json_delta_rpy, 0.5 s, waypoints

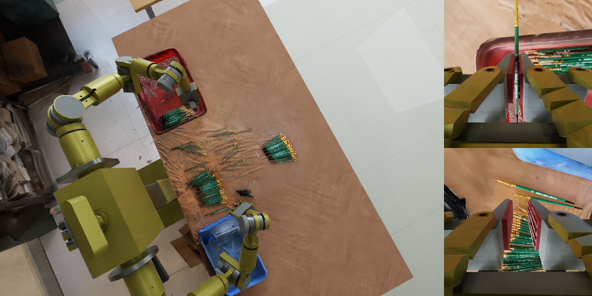R 377 -244 75, -27 13 -95, -95 -21 24, 16. L 440 311 115, -2 -21 -98, -99 12 0, 4. Camera 426 -26 1287, 4 7 -100, 89 -46 0

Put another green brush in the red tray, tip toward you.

{"right": {"position": {"x": 44.0, "y": 65.3, "z": -1.4}, "rotation": {"roll": -1.3, "pitch": -14.7, "yaw": 29.8}, "grip": 0.21}, "left": {"position": {"x": -34.2, "y": 57.7, "z": 0.6}, "rotation": {"roll": 0.3, "pitch": 0.0, "yaw": -34.0}, "grip": 0.00}}
